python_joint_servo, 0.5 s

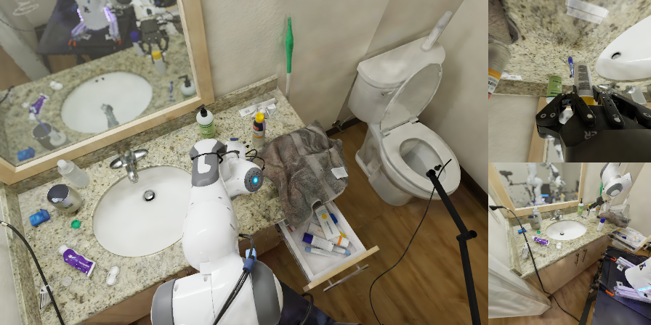R joints -30 13 -15 -125 88 156 -109, 451 483 123, 17 68 -71, -97 25 0, 40. Camera 99 64 1143, 37 27 -89, 59 -81 -1
arm.servo_j([-0.525, 0.232, -0.259, -2.176, 1.544, 2.730, -1.907])
arm.gripper.move(0.040)

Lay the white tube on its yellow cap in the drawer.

arm.servo_j([-0.545, 0.147, -0.311, -2.267, 1.454, 2.682, -1.707])
arm.gripper.move(0.000)
